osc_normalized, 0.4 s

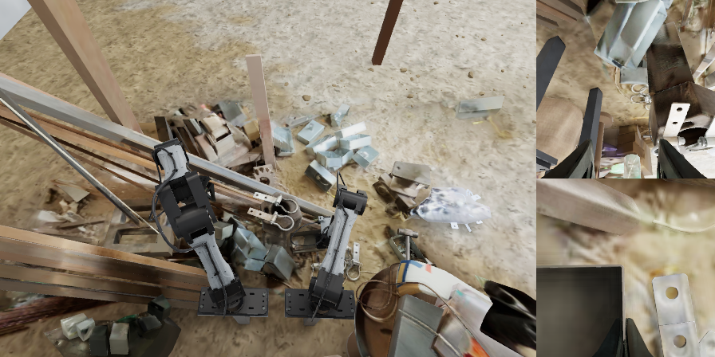R 333 -211 40, 41 5 -91, 14 -99 1, 3. L 283 228 452, -14 -36 -92, 93 -36 0, 40. Camera -170 -1 1298, 55 3 -83, 3 -100 -2

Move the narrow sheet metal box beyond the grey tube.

[-0.010, -0.033, 0.357, 0.011, 0.011, -0.008, 1.00, 0.000, 0.000, 0.000, 0.000, 0.000, 0.000, 0.18]
